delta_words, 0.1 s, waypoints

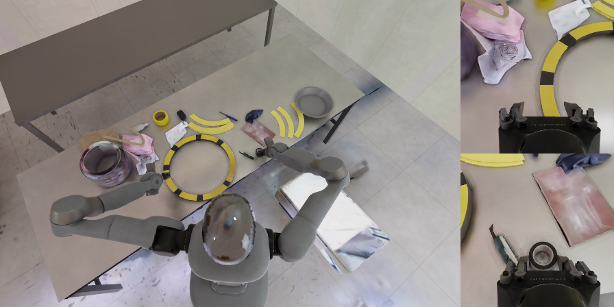R 186 1405 727, -22 87 44, 89 0 45, 48. L -402 1318 531, -11 87 48, 98 1 20, 71. Camera 1431, 0 89 45, 100 0 0

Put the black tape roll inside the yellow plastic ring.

R left 1 up 10 near 1 tipaway 0 close 43 L near 1 tipaway 0 open 1
